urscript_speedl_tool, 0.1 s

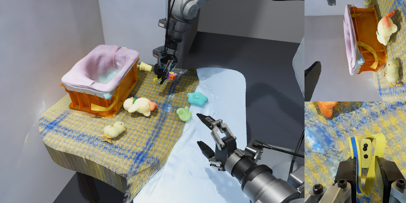R 34 514 738, -27 94 -22, -64 0 77, 21. L 118 411 374, -45 16 88, 13 99 -11, 88. Camera 601, 0 65 76, 100 0 0

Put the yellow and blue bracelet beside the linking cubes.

speedl(in_tool([-0.161, 0.130, -0.100, -0.34, 0.02, 0.94]), a=5) # right
rq_move(255) # right
speedl(in_tool([0.000, 0.000, 0.000, 0.00, 0.00, 0.00]), a=5) # left
rq_move(30) # left
